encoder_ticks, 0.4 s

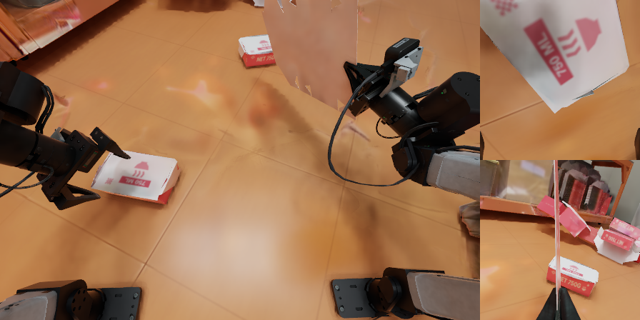R joints -4 83 37 53 -34 -12, 420 -245 276, 86 50 10, 46 -85 27, 1. L joints 2 75 64 -71 18 -50, 239 264 161, 14 -31 -94, 75 -59 31, 98. Camera 48 1 545, 50 -3 -87, -3 -100 1
2002,2997,2471,2651,1663,1912,1,2065,2902,2782,1239,2255,1474,98

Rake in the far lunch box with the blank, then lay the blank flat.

1991,3019,2571,2489,1584,1452,0,2217,3077,2890,1217,2308,1551,98
